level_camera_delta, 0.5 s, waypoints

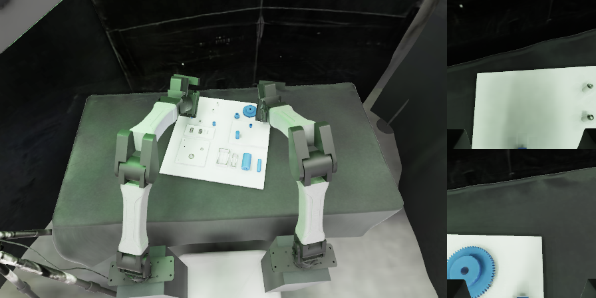R 152 858 655, 10 71 69, 99 0 -14, 35. L -149 850 681, 17 71 69, 97 1 -24, 32. Camera 889, -2 86 51, 100 2 0

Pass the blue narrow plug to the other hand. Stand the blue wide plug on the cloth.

R500500500500500500477 L500500500500500500482
